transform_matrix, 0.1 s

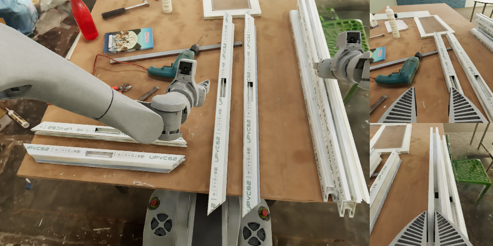R 797 -353 146, 71 1 -71, 1 -100 0, 11. L 674 63 184, 79 -11 -60, -14 -99 -1, 63. Camera 122 9 833, 51 10 -85, 10 -99 -6
right matrix: 0.707 0.012 0.707 0.797 0.009 -1.000 0.009 -0.353 0.707 0.000 -0.707 0.146; gripper: 0.011
left matrix: 0.593 -0.142 0.792 0.674 -0.095 -0.990 -0.106 0.063 0.799 -0.012 -0.601 0.184; gripper: 0.063

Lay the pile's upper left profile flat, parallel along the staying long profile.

right matrix: 0.707 0.013 0.707 0.797 0.009 -1.000 0.009 -0.353 0.707 0.000 -0.707 0.146; gripper: 0.000
left matrix: 0.586 -0.150 0.796 0.671 -0.100 -0.989 -0.113 0.070 0.804 -0.014 -0.595 0.191; gripper: 0.065
